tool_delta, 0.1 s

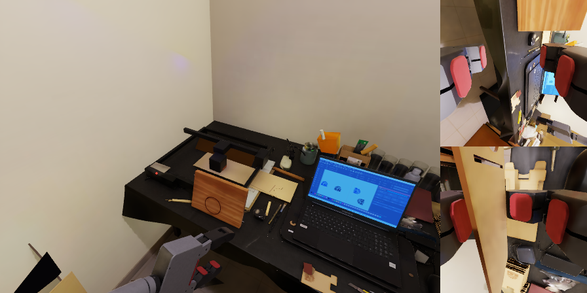R 833 741 284, 31 94 -14, -86 34 39, 1. L -1 701 399, 55 57 61, 38 -82 43, 106. Base. Camera 802, -1 56 83, 100 1 0

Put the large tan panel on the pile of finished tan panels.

R498497504500500500499 L500500500500500500500 B500500500
